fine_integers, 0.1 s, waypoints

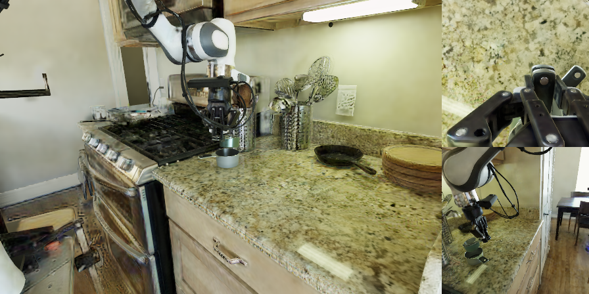R 576 187 120, -16 -14 -98, -56 83 -3, 26. Camera 216 -484 341, 46 83 -32, 87 -49 -4
57565,18714,12000,8627,-28090,1340,2638

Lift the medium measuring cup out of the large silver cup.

56989,19103,12759,8722,-27814,1060,25
